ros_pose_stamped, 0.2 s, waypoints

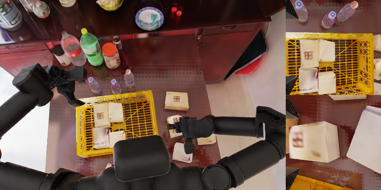R 303 -218 99, 34 4 -94, -10 100 1, 93. L 433 238 332, 0 -34 -94, -100 0 0, 103. Camera 17 -20 1313, 37 -2 -93, -9 -100 -2
right_pose: {position: {x: 0.3029, y: -0.2183, z: 0.0993}, orientation: {x: -0.048, y: 0.984, z: 0.013, w: 0.174}}
right_gripper: {position: 0.0931}
left_pose: {position: {x: 0.4333, y: 0.2379, z: 0.3316}, orientation: {x: 0.695, y: -0.698, z: 0.121, w: 0.122}}
left_gripper: {position: 0.1030}

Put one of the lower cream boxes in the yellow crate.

right_pose: {position: {x: 0.3056, y: -0.2190, z: 0.0813}, orientation: {x: -0.049, y: 0.984, z: 0.009, w: 0.173}}
right_gripper: {position: 0.1030}
left_pose: {position: {x: 0.4335, y: 0.2380, z: 0.3316}, orientation: {x: 0.695, y: -0.698, z: 0.121, w: 0.122}}
left_gripper: {position: 0.1026}
